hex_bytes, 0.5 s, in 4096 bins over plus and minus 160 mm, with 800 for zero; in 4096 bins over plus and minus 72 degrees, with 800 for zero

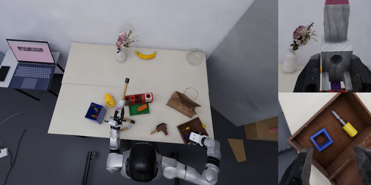R 369 1041 81, -31 89 34, 36 -22 91, 48. L -106 905 238, 22 -42 88, 93 -20 -32, 26. Camera 1124, 1 93 35, 100 -1 0

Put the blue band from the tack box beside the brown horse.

8918418289D770259B711800800800800800800FFF
